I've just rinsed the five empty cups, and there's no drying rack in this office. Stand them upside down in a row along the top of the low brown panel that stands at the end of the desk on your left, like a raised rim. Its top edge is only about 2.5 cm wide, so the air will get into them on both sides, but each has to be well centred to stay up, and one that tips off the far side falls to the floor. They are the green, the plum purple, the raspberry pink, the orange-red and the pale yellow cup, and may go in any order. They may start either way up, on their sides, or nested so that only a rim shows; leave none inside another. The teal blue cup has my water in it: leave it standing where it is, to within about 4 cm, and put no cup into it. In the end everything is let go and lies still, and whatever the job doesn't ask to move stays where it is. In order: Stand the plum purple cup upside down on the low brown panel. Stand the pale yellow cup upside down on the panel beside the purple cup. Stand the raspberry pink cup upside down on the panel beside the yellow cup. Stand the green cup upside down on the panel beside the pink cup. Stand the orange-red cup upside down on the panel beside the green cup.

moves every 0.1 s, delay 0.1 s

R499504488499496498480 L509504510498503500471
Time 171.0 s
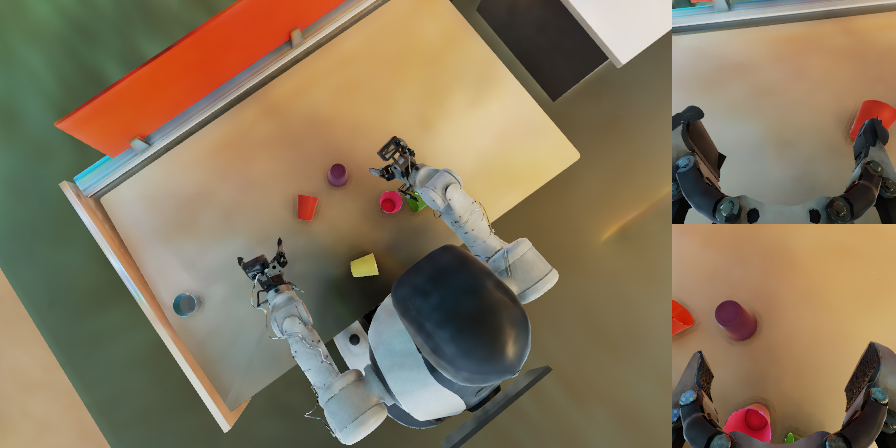C582 R538810346440556557569501572121e626805259 L443809274455529584588502547121e512796154

R499509475498492497481 L519508521496506499471
R499512468497489496487 L525509528495508499481
R500513467496489496500 L525508528495508499500
R500512467497489496500 L525509528495508499500
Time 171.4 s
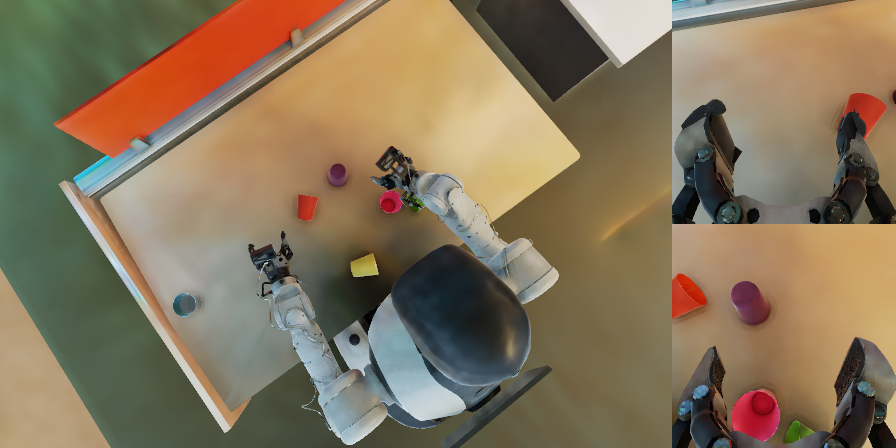C582 R537813337436560548561501580102e630804257 L450812282461535585592504540092e510798158

R499513467497489496500 L525509529495508499500
R499513466497489495500 L525509529495508499500
R499513466497489495500 L525508529495508499500
R499512466497489496500 L525508528495509499500
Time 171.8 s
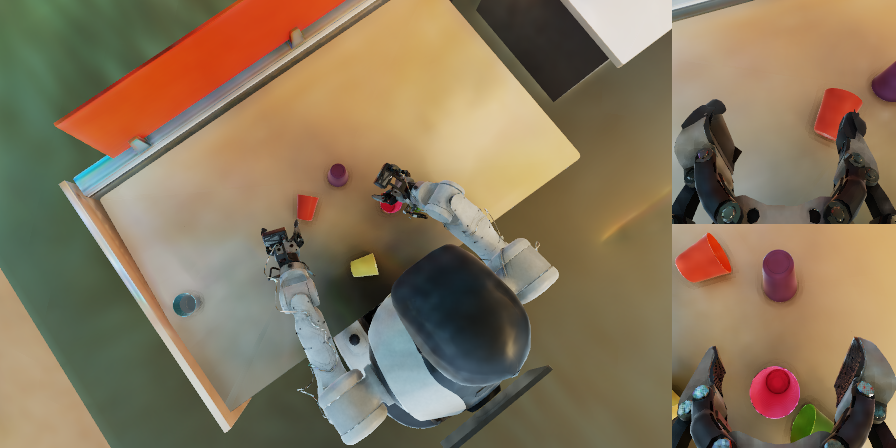C582 R536818324433566535548501588102e635802255 L459816292471542586595505530092e507800165

R500512467496489496500 L525508529496509500500
R500512467496489496500 L524509528496508500500
R500512467497489496500 L525509528495508499500
R499512466497488495500e513494507 L525508528495508499500
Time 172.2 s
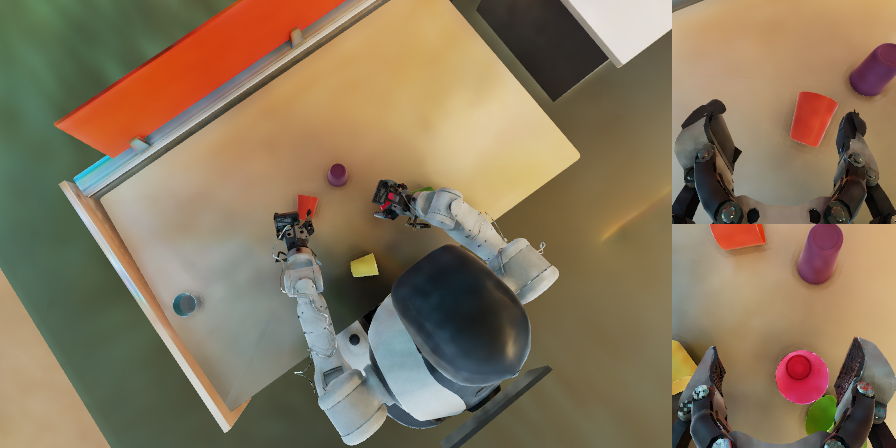C582 R536822311432571522534503594102e639801254 L469820303481548586598506518092e504801175

R499512466497488495500e513494510 L525508529495508499500
R499512468497489496500 L525509528495508499500
R499512467497489496500 L525508528495508499500
R500512466497489496500 L525509528495508499500
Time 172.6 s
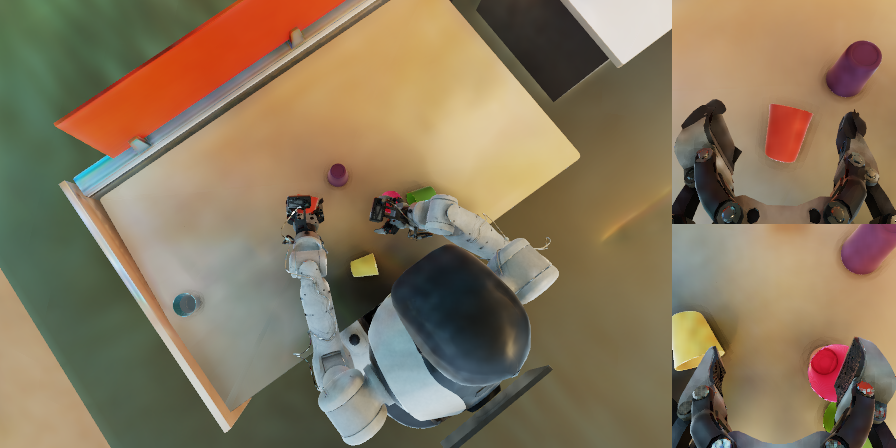C582 R535827298434575508518506598102e643799256 L478824314491555583600505507092e502801185

R500512466497488496500 L525508529495508499500
R500512466497488496500e506496514 L525509528495508499500
R500512467497489495500e505496517 L525508528495508500500
R499512469497489495500 L525509527494508500500
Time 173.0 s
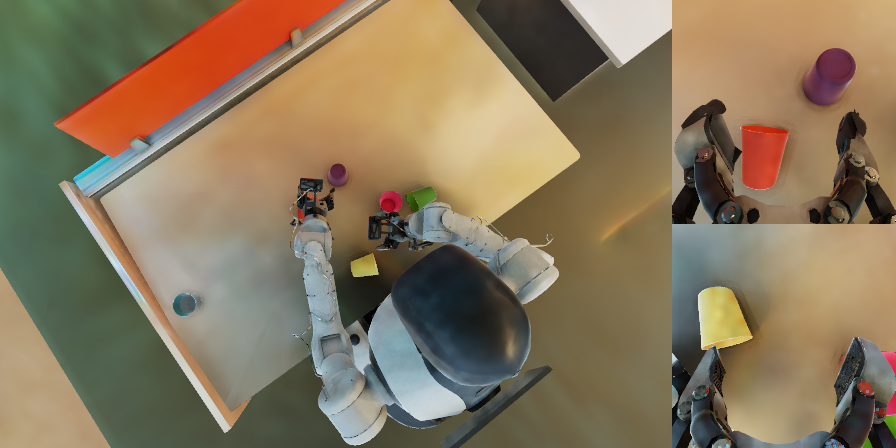C582 R535832284439579494503510599102e644798258 L488828325501561579600504496092e501799197

R499511469497489496500 L525508527495508499500
R499507481498493498500 L516504518497505499500
R499506483498494498500e501498513 L513504515497504500500
R499506482498494498500e500498516 L514505515497505500500
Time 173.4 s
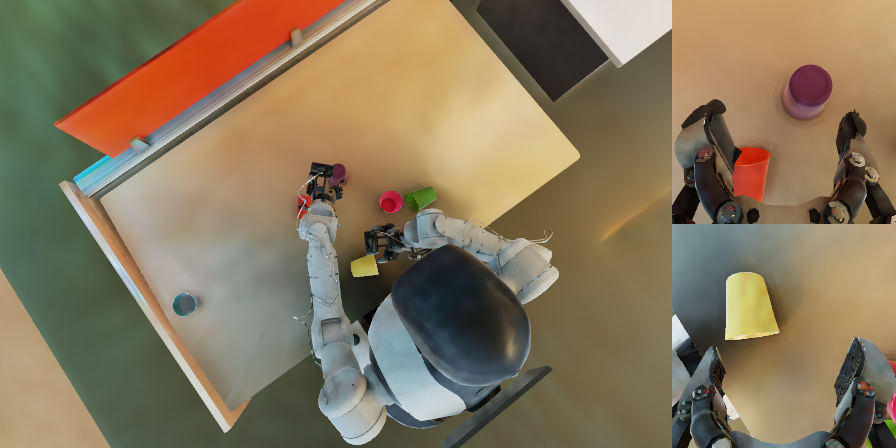C582 R534835273444581484491513599102e644798262 L496831333508566575599503487092e501796208

R500507482499493498500 L516504516497505499500
R500504488499496498500 L510503511498503499500
R500504490499497498500 L508502509499503500500
R499503491499497499500e500498513 L508503508499503500500
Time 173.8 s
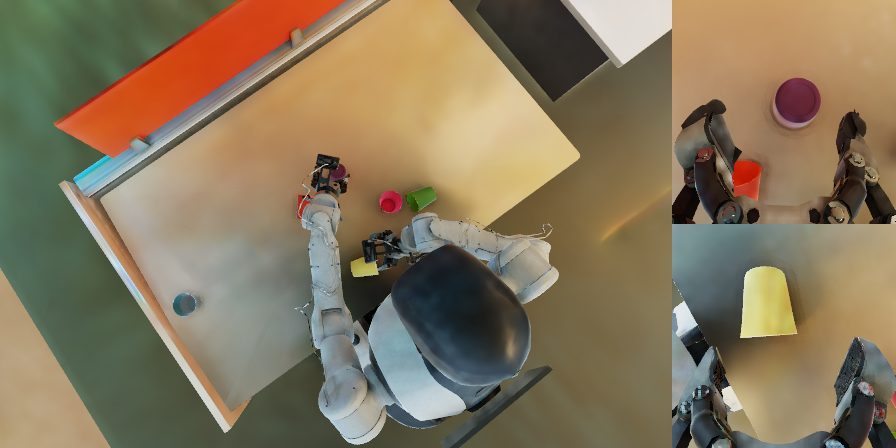C582 R534837268447582479484515598102e643798266 L500833338512568572598501482092e501793214

R499503491499497499500e501496516 L508502508
R500503494500497499500 L507501507499502500500e493493509
R500502494 L507501506498502500500e491493509
R500502494500498499500 L504501506
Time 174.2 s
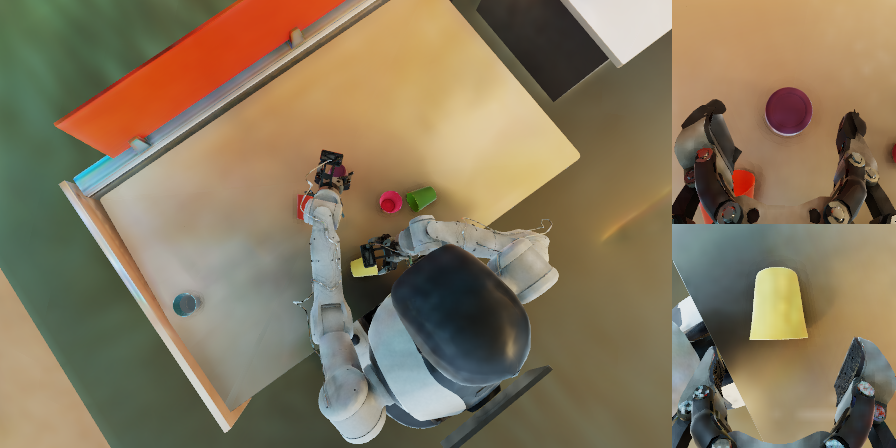C582 R534838264449583476481517597102e643797269 L503834341515569571598500479092e500791218

R500503494500497499500e499497512 L504502506499502500500
R499502495e500496514 L505501505
L503500503
L502500501
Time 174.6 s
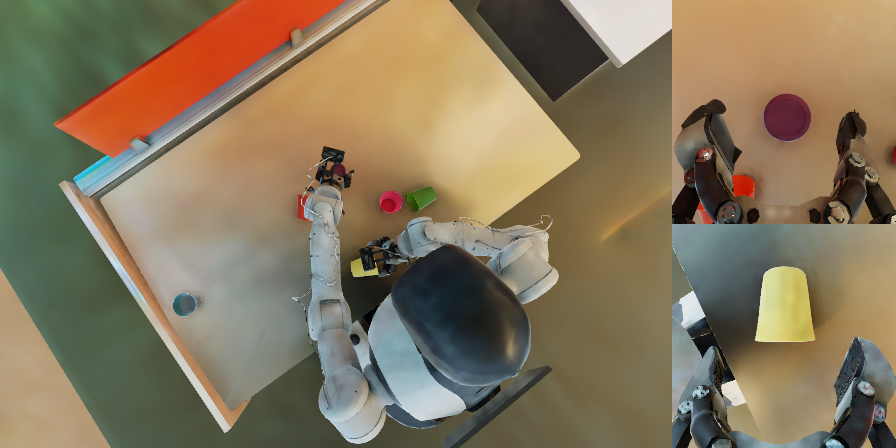C582 R534839262451583474479517596102e643796272 L504835342516570569597500477092e499789220

L502500501
hold
hold
hold
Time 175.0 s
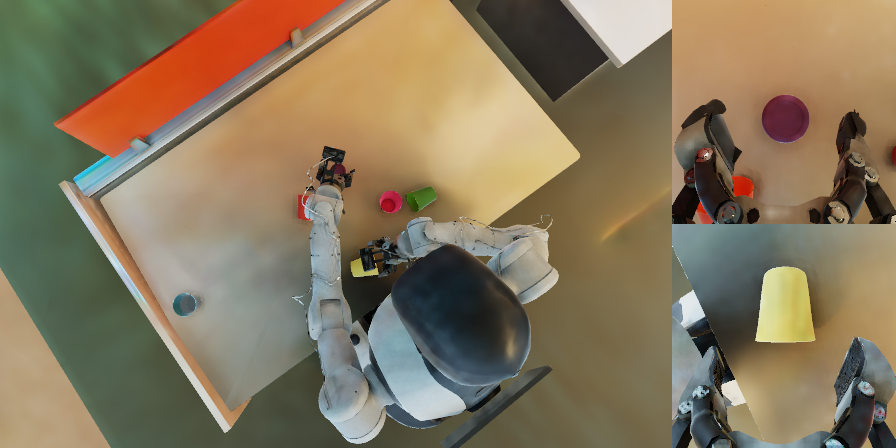C582 R534839262451583474478517596102e643796272 L505835343516570569597500477092e499789220

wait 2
L501512503
L502524506499501500500
L502534503
L501535502
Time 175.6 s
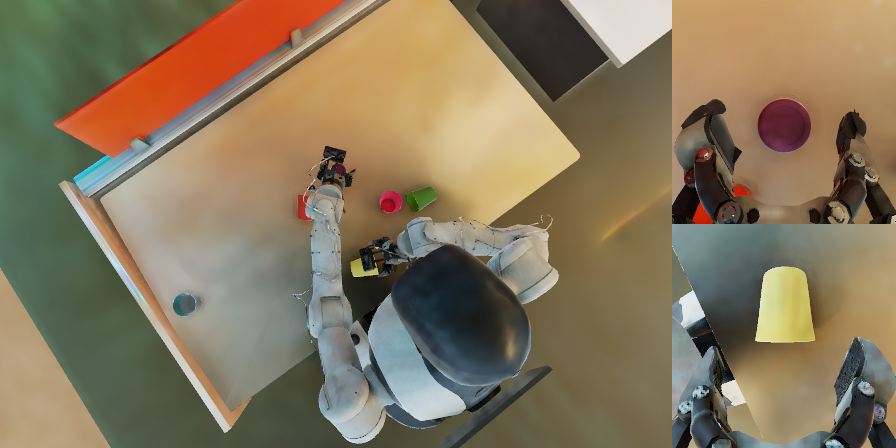C582 R534839262451583474478517596102e643796272 L505841344517570569597500477092e499788222

L500532499
L499528498
L499515499500500501460
L500506499500500501460
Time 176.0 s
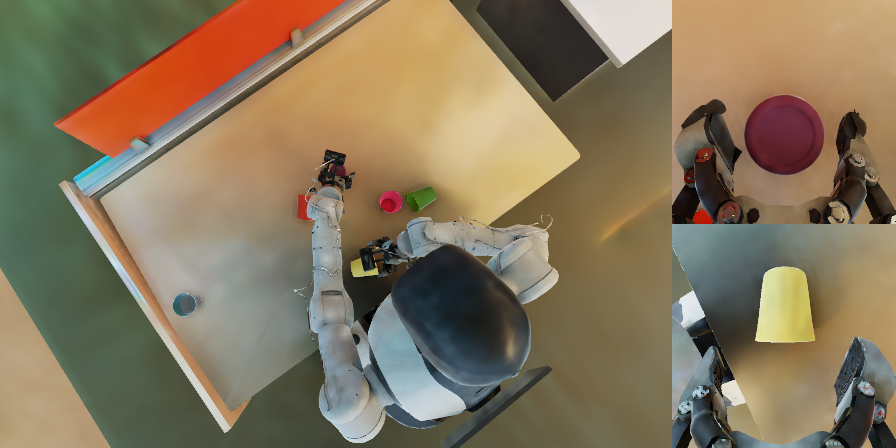C582 R534839262451583474478517596102e643796272 L505852345517570569597500476086e500786225

L501501500500500500460e495498500
L501501500500500500460e495498500
L498489499500500501460
L498476499500500500460
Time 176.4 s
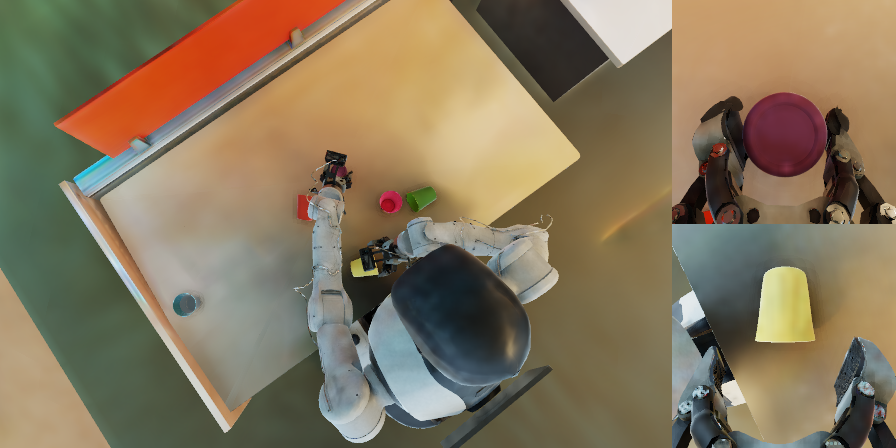C582 R534839262451583474478517596102e643796272 L506852345516571569597501476068e499786225

L500460501
L500452501
L496447498501499500490
L491447494
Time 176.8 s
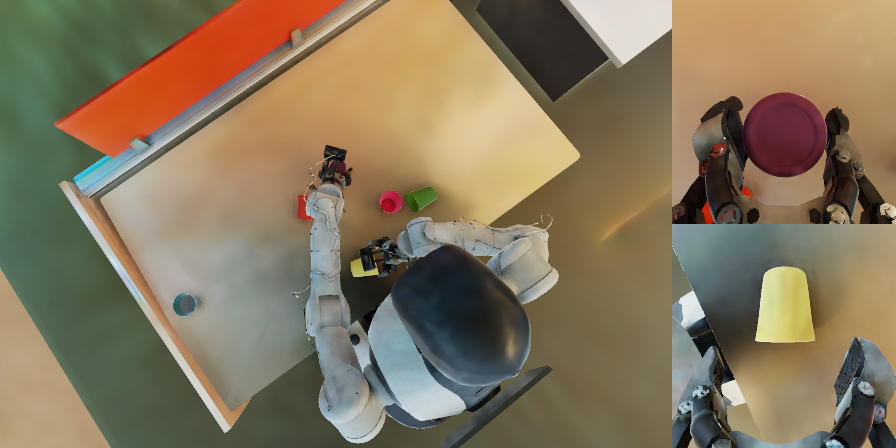C582 R534839262451583474478517596102e643796272 L505837344516571568597501476068e497787222

L481453485501496499490
L472459479501494499490
L468465474501494499490e481506480
L468466474501495500490e481504481
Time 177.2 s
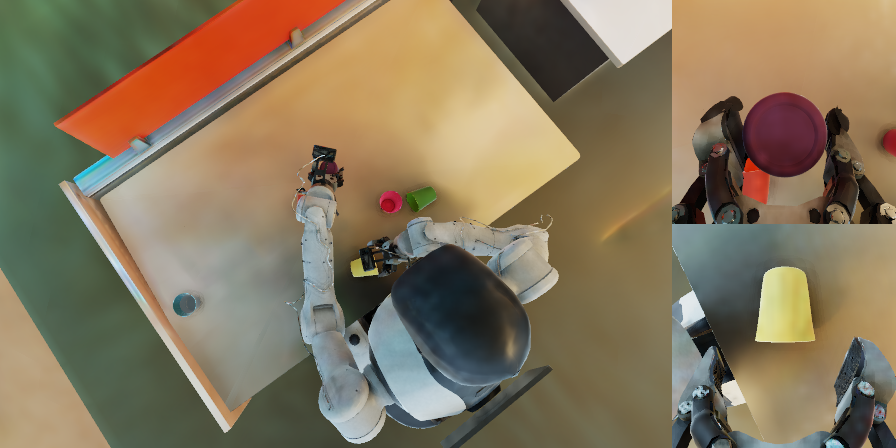C582 R534839262451583474478517596102e643796272 L496819338512571570598501483068e493789217

L467467474500495500490
L469466474500494499490
L472469477501495500490
L477474480501496500490
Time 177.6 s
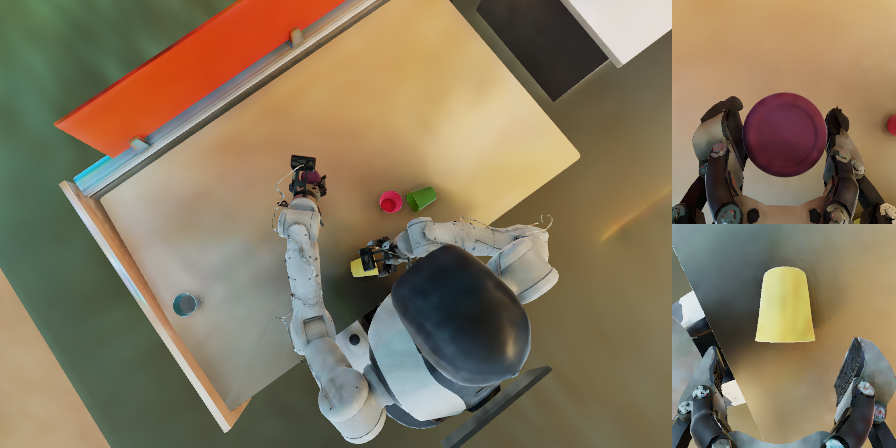C582 R534839262451583474478517596102e643796272 L482806327506571570600501491068e487790211

L488486489
L498495497e490497496
L504500500e492497498
L504500500
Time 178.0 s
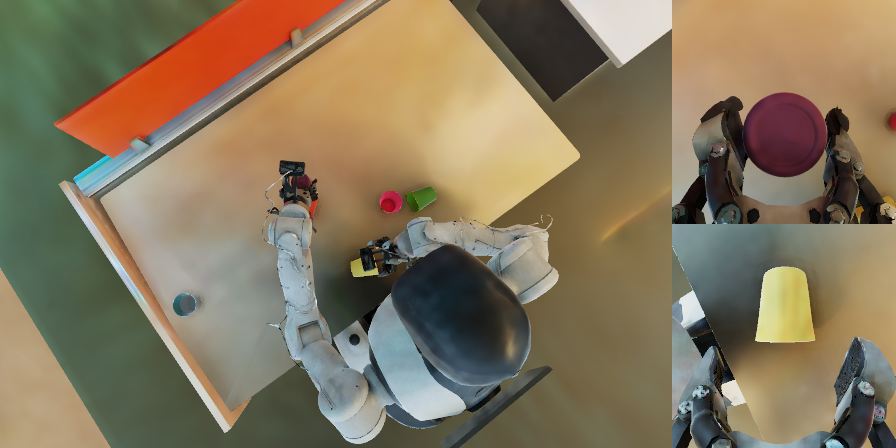C582 R534839262451583474478517596102e643796272 L477801323503571571600501494068e484790209

L505500500
L504500500
L503501500
hold
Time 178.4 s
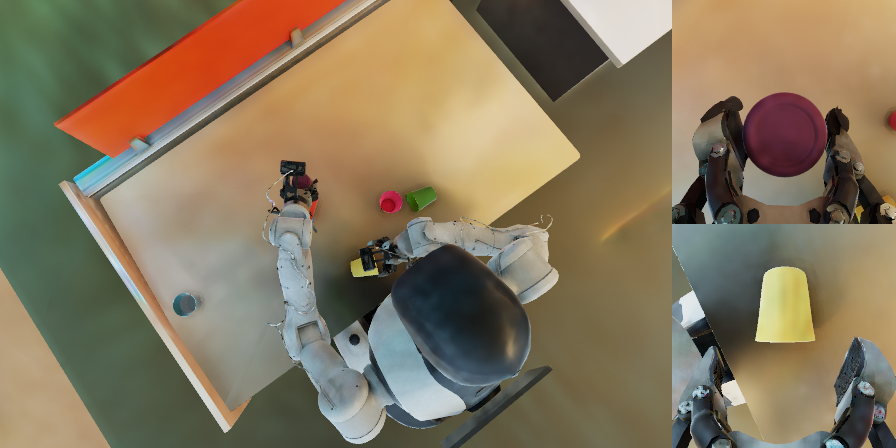C582 R534839262451583474478517596102e643796272 L477801323504571571600501494068e483790208

hold
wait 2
L483507497499496499490e496500496
L435525484497485497490e486499485
L370547458494471496490e474497470
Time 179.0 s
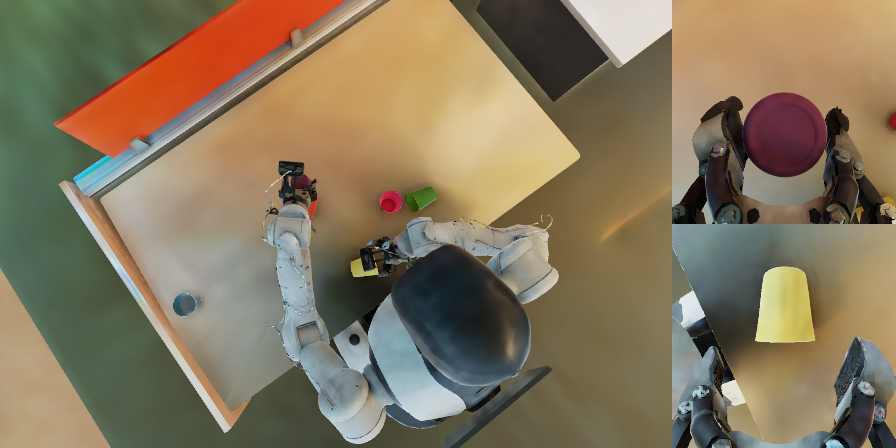C582 R534839262451583474478517596102e643796272 L472803322502571571600500498068e481789207

L401537463494478497490e481498477
L378538438495471497490e477494470
L331538398497459498490e469488457
L363530409495467500490e476490465
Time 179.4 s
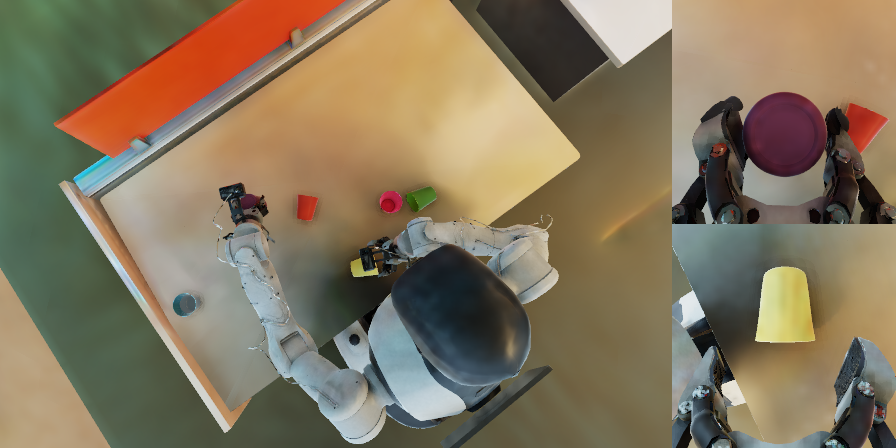C582 R534839262451583474478517596102e643796272 L424818303479575563593496536068e473788197

L374515390498466501490e478486465
L425507431501479501490e487491478
L389500376499468503490e481483465
L390487360502465505490e481478463
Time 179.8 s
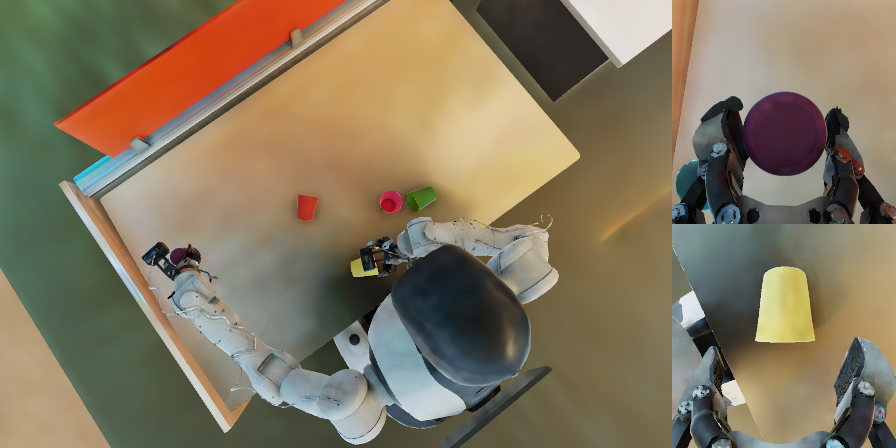C582 R534839262451583474478517596102e643796272 L376823264454575547569498572068e463782182

L417488385500472504490e485482471
L450485417501481504490e491487480
L467491438501486503490e494490486
L476491454500490502490e495492489
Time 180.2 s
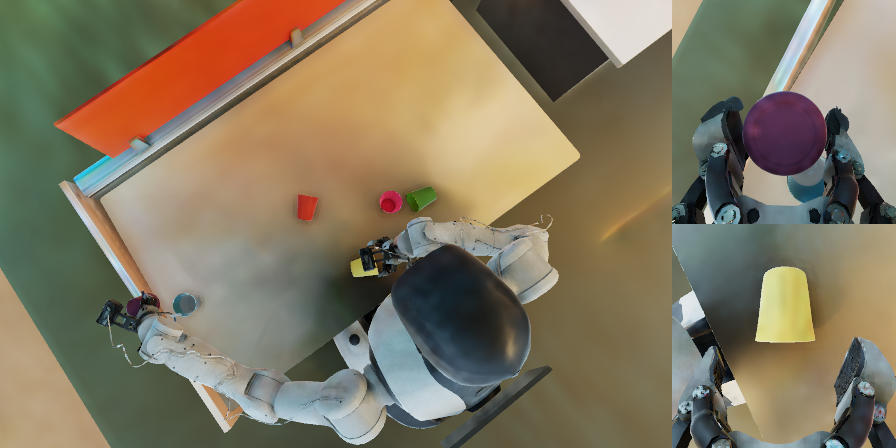C582 R534839262451583474478517596102e643796272 L346818224436571529541500591068e458777173

L496499490
L501503500
hold
hold
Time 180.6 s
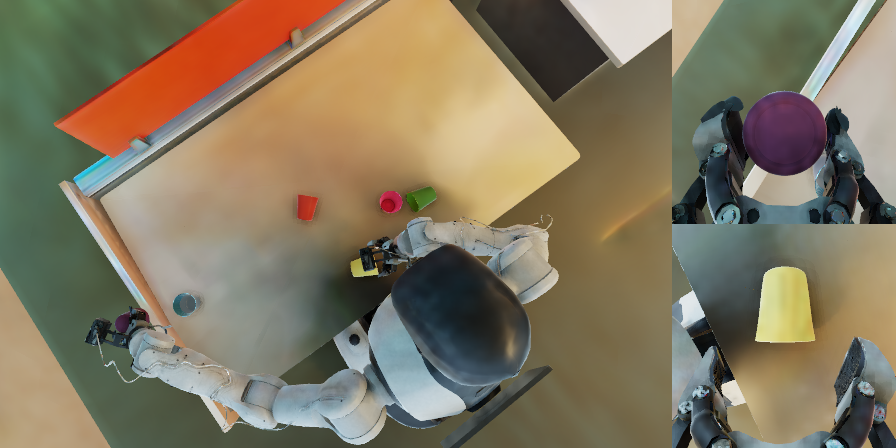C582 R534839262451583474478517596102e643796272 L343816216433570525535500593067e457775170

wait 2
R498510497 L501507500
R495519494499500500500 L502514501
R497526491 L504521501
R499526492 L504522501
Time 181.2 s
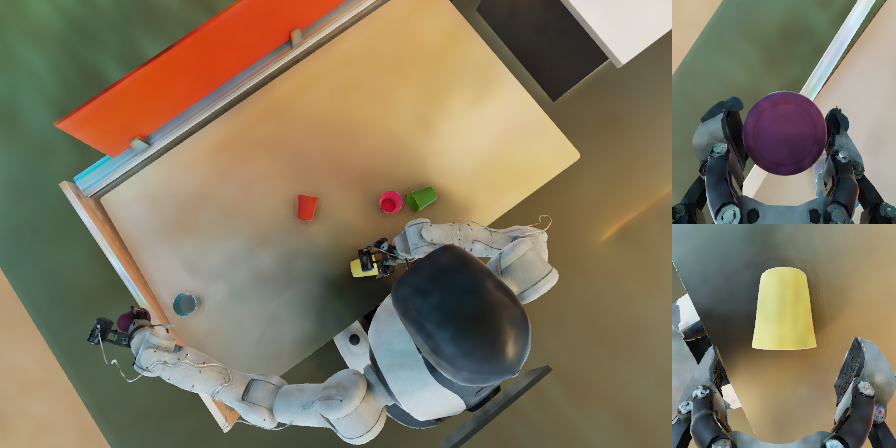C582 R533844261450583474479517596102e642797272 L343819217433570525536500593067e458775171

R502518494 L503515500
R502515495 L502511500
R502515496 L501510499
R503515496 L502511500
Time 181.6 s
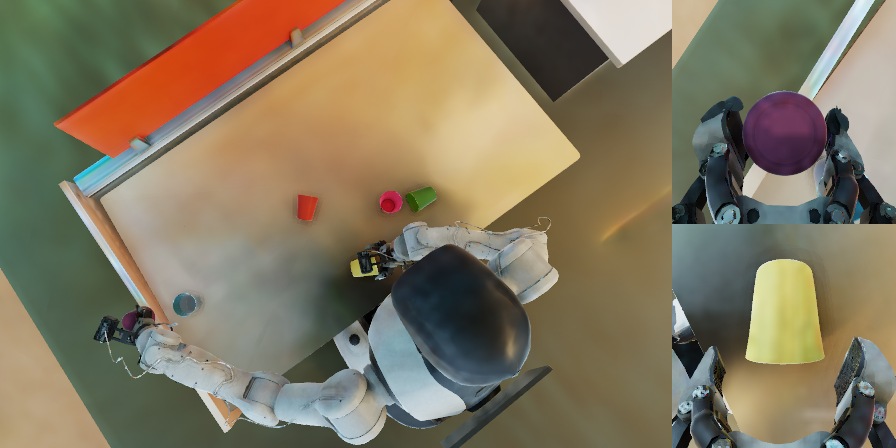C582 R533851260450583474479517596102e643797270 L344825217433570525536500593067e459777172

R503512496 L502509500
R502507497 L502507500
R502506497 L501506499
R501506498 L501505499
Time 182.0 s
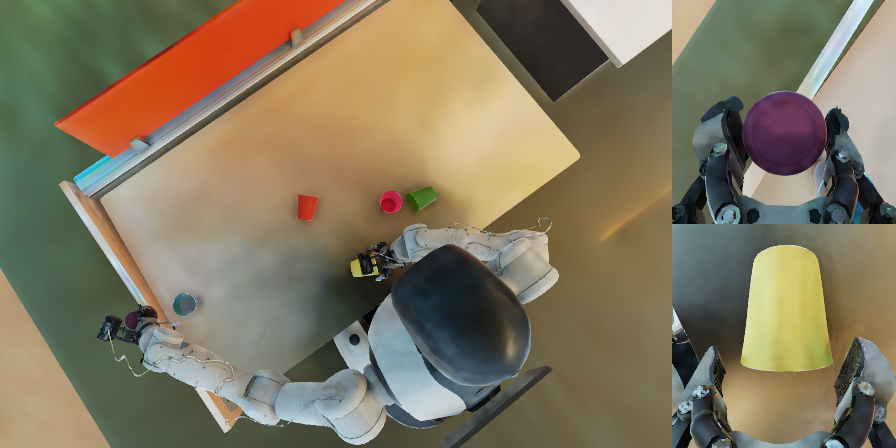C582 R534855259450583474479518596102e643797269 L344827217433570525536500593067e459777172

R502508498 L501505500
R502508498 L501505500
R502508497 L502506500
R502505498 L501504500
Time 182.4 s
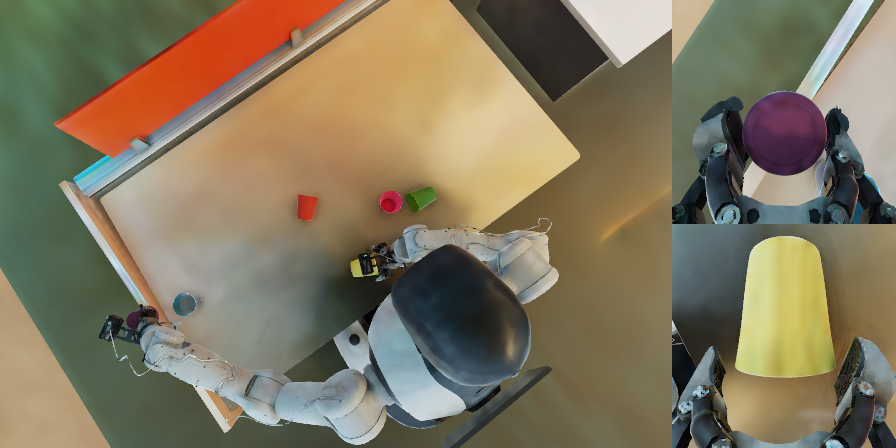C582 R534858259450583474479518596102e643797269 L344829217433570525536500593067e459777172

R501502498 L501503499
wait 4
L500501500
L500503501
L501505501
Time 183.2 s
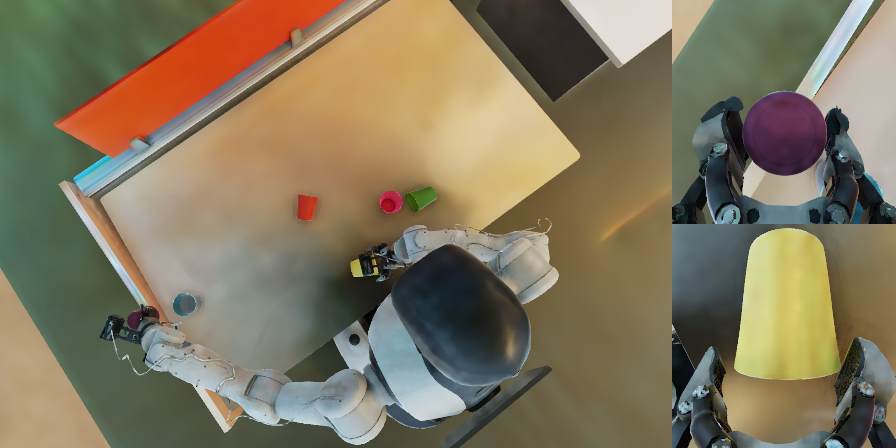C582 R535859258451583474479518596102e643797269 L344830217434570525536500593067e460778172

L501505502
L501505501
L501506501
L500507500
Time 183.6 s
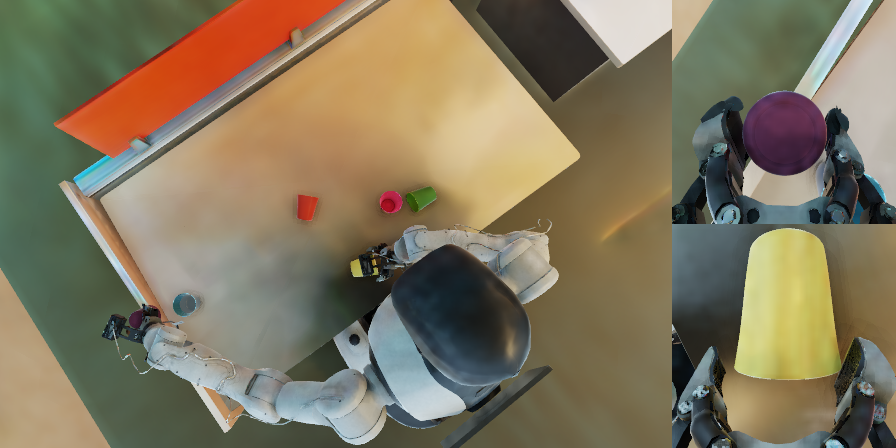C582 R535859258451583473478518596102e643797269 L345832217433570525536500593067e460778173

L500509500
L500505501
L500504501
L500505501
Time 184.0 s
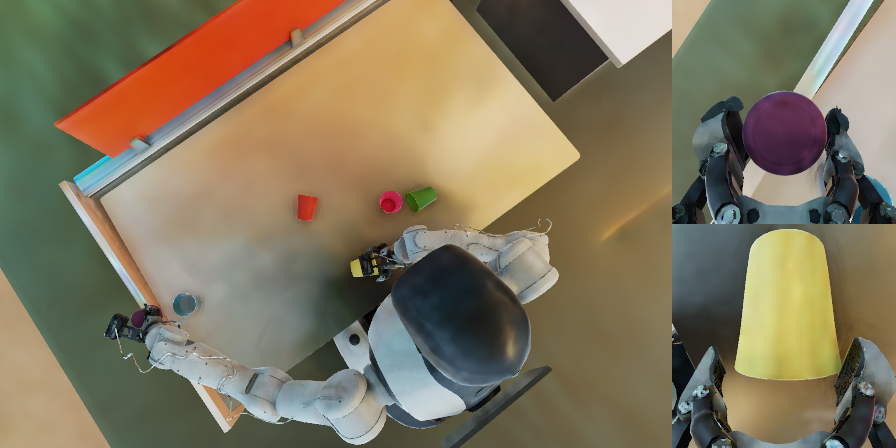C582 R535859258451583473478518596102e643797269 L345835217434570525536500593067e460778174

L500506500
L501507500
L502508500
L500500500500500500490
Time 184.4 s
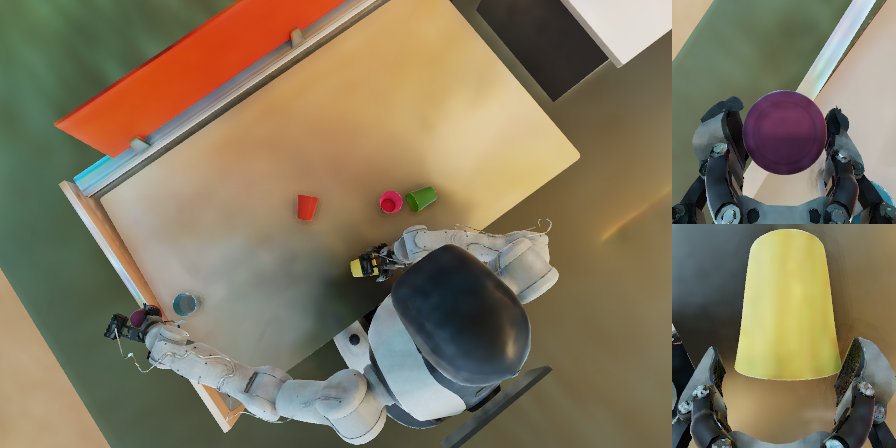C582 R535859258451583473478518596102e643797269 L344835218433569526536500593067e460778174

L500500500
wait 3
R500500501
hold
R499500501500499500460 L500501500500500500526
R499500501500499500460 L500501500500500500526
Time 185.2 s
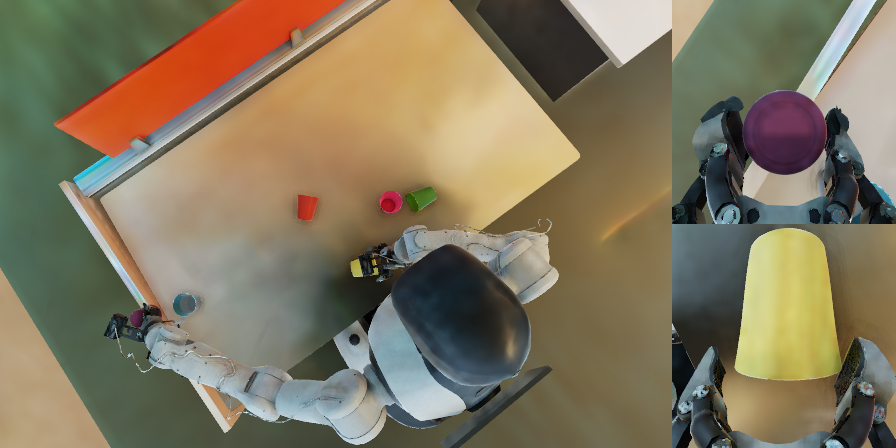C582 R535859258451583473478518596097e643797269 L344835218433569526536500593068e459778174

R499500501500500500460 L500501500500500500522
R500500500500500500460 L500499500500500500505
R500500500500500500460
R500500500500500500460
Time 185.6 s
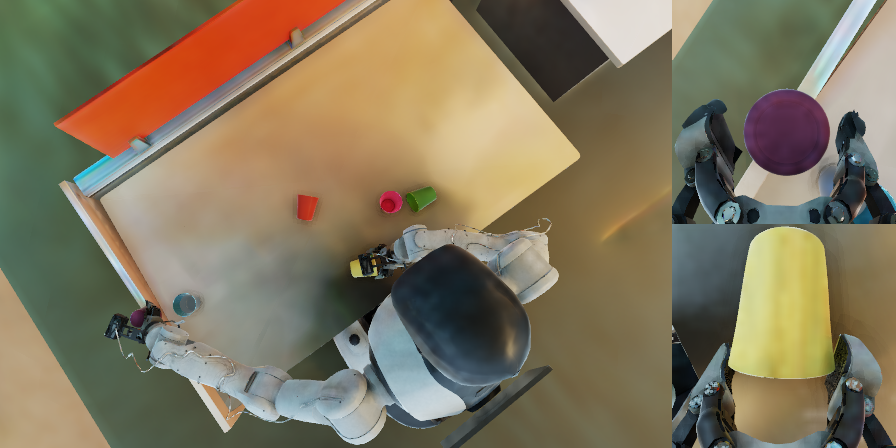C582 R534859258451583473478518596084e643797269 L344835218433570525536500593091e459778174

R500486500 L500490500
R500473500 L500480500
R497457502501500502490 L500468500501500501500
R496450503501499502490 L503462501502501501500
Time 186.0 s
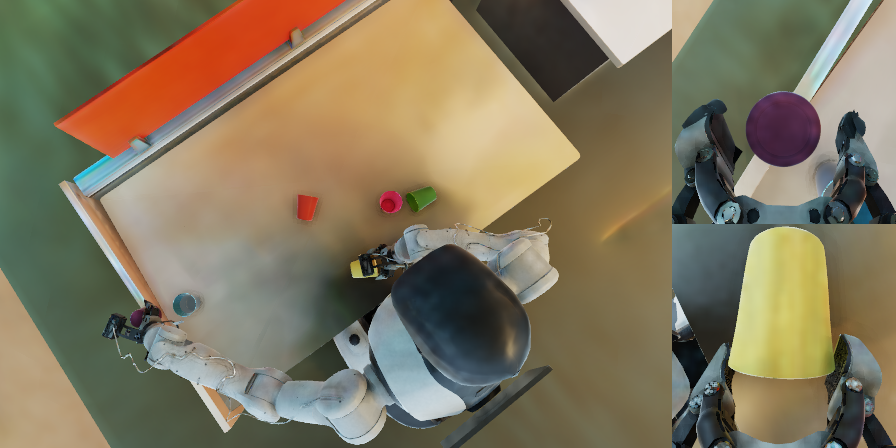C582 R535852258451583473478519596084e643797269 L345831218433570526536500593091e460778173

R487455503502497506490 L515467505506504499500
R479465504503496510490 L525474509510507498500
R476477503503495511490 L531485509511508497500
R474483503503495511490 L532490509511508497500
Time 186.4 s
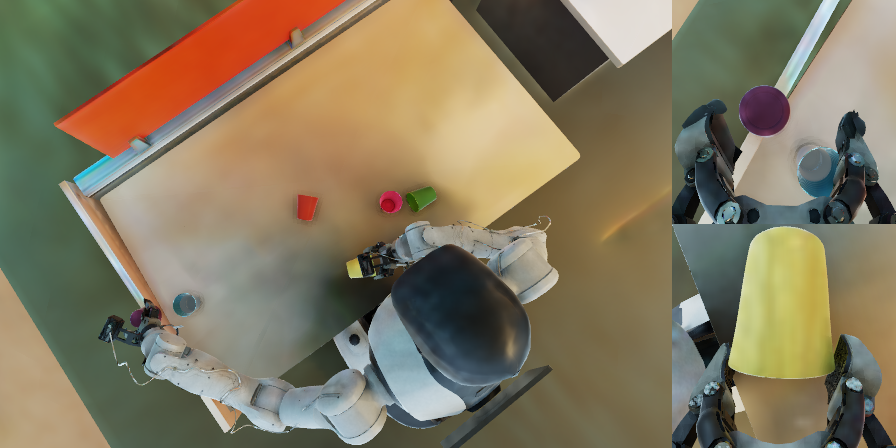C582 R529837258445579472472514595084e641797272 L352819221437568537542490590091e463780166

R475489503503495511490 L533493510511509497500
R475491502503494511490 L534494510512509497500
R475493502503495510490 L534495510512508497500
R474492502503495511490 L533496509511508497500
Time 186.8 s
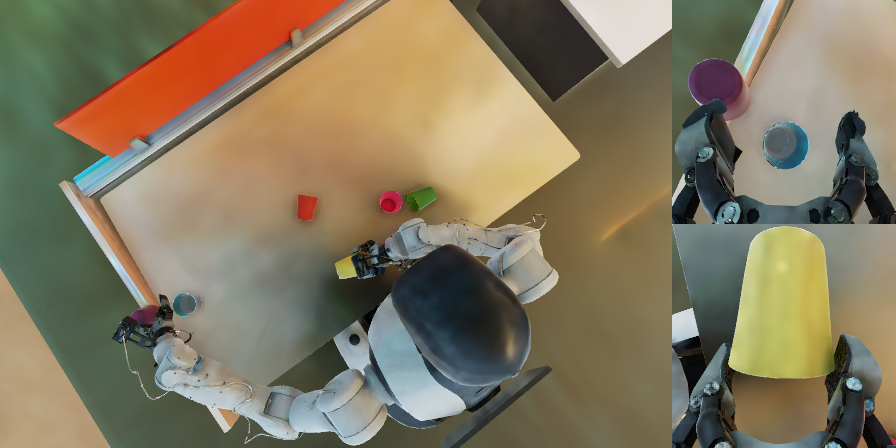C582 R519832259436571471463505593084e637799273 L365815227446563556553473581091e471784160

R474491502503495511490 L533494510511508497500
R475490503503495510490 L532492509511508497500
R472486502503495509490 L532488509510507497500
R470483503503496509490 L531484509509506497500
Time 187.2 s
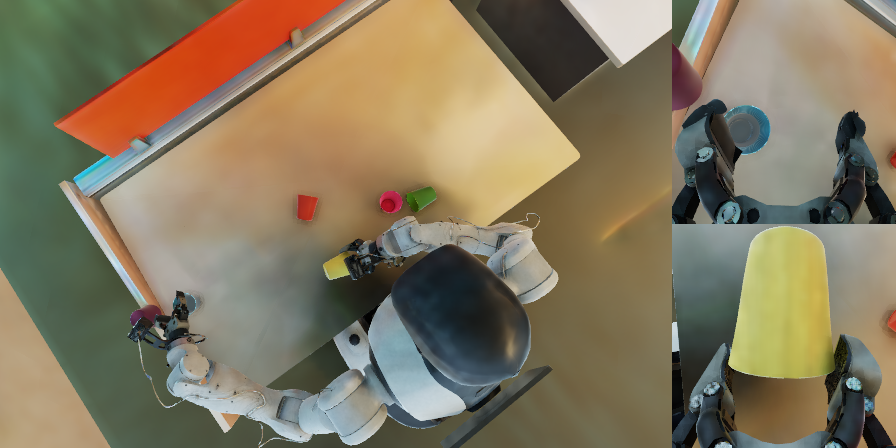C582 R509828260428562469457496590084e632800275 L379812231456554572560458568091e478788157

R479488502501497506490 L519489506506504499500
R474483502502497506490 L524484507507505499500
R462475502503495509490 L536475512510507497500
R451466503503494513490 L544469515512509497500
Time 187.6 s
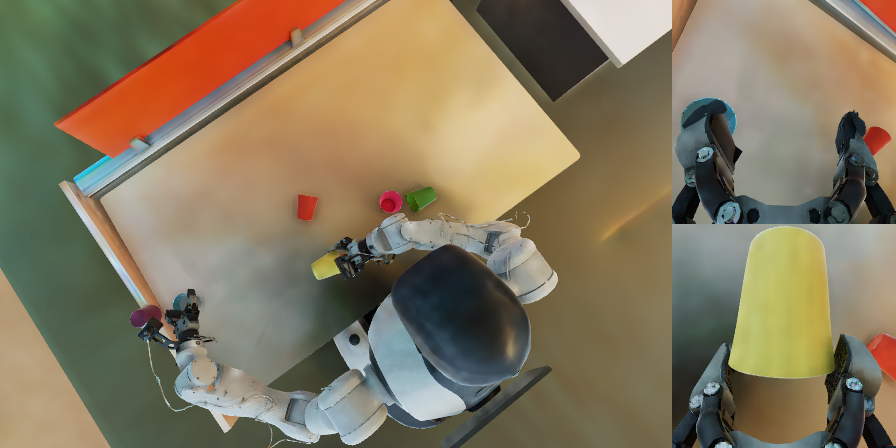C582 R498822260424556466453489587084e623802277 L390806236464547581564449558091e484791156

R450466505503494512490 L545468515513509497500
R449466505503494512490 L546468515513509497500
R449465504504494513490 L546468515513510497500
R450467504504494512490 L546468515513510497500
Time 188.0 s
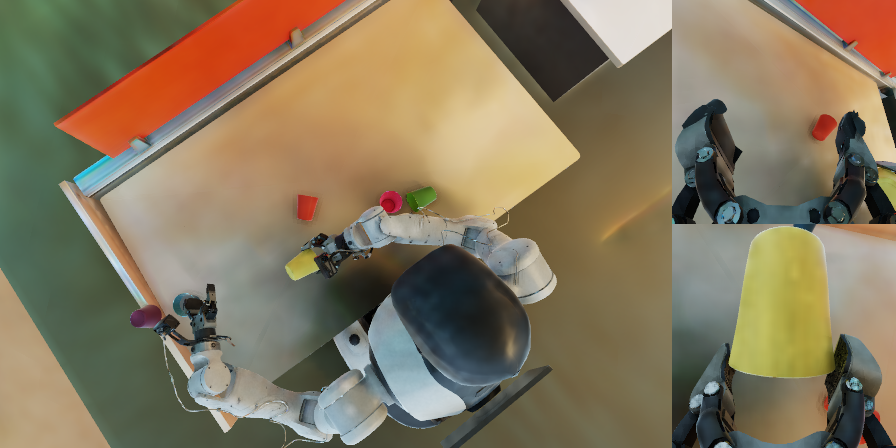C582 R478808262419544462448476582084e606801281 L409793242478532592567436538091e492794155

R450466504503494512490 L546468515513509497500
R451466505503495512490 L546469515512509497500
R452468504504495511490e458477518 L545469515512509497500
R459473503503495509490e464475518 L539474513510508497500e513501497
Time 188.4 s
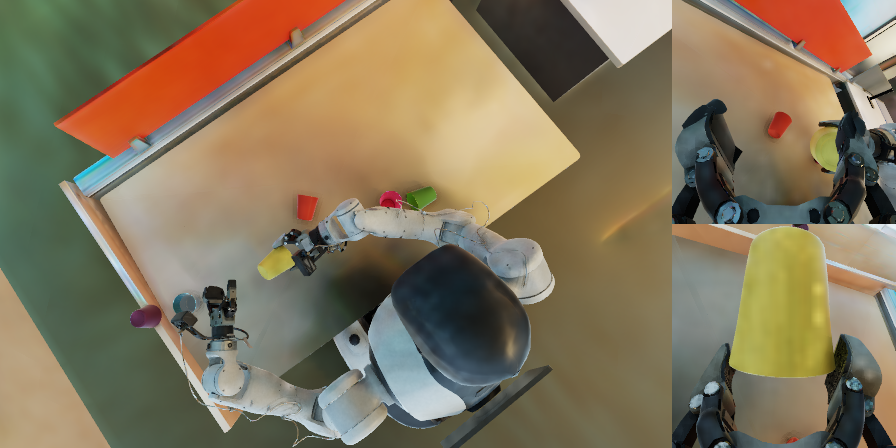C582 R459795263416531456447464577084e589796285 L427779249492514599568428516091e499796156

R465477504503496508490 L534479511509507497500e510500495
R481487503502498504490 L519490506504504499500
R493495500 L507497502
R499500500
